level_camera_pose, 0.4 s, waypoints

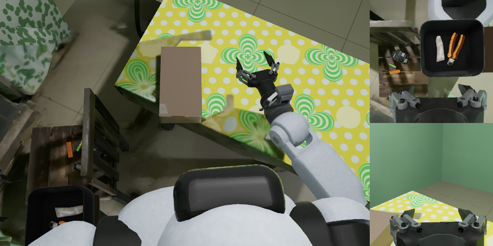R 208 897 531, -23 26 94, 97 0 24, 89. L -457 856 80, 6 100 0, 8 0 -100, 89. Camera 1736, 0 95 32, 100 0 0
R552724383477526594597500524089 L386714270506600500508500400089

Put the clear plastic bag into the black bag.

done
